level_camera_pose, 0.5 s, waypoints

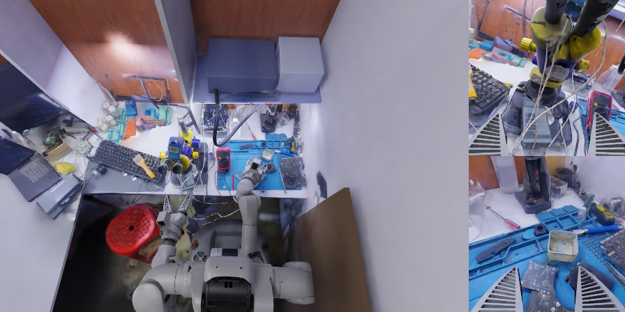R 157 1277 515, 31 64 70, 91 0 -40, 79. L -254 1161 294, 3 37 93, 94 -32 10, 119. Camera 1338, 1 92 40, 100 -1 0
R539819379531564570591500460079 L436790323503537593594468510119

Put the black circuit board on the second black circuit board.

R538819385535564568589499455081
